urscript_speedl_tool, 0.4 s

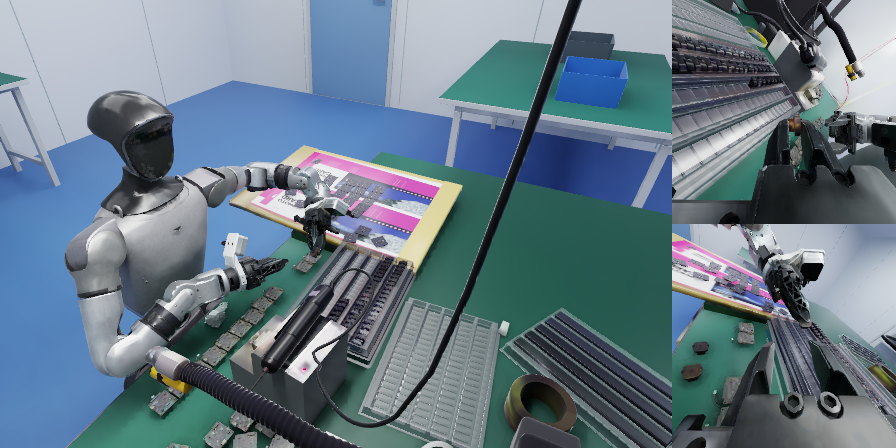R -128 594 714, 76 14 63, 62 -45 -64, 38. L -46 591 753, -2 30 -95, -72 -66 -20, 12. Camera 729, 0 57 82, 100 0 0

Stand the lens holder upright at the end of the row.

speedl(in_tool([-0.001, 0.015, 0.007, -0.09, 0.04, -0.02]), a=5) # right
rq_move(136) # right
speedl(in_tool([-0.008, 0.013, 0.003, -0.11, 0.03, -0.01]), a=5) # left
rq_move(254) # left
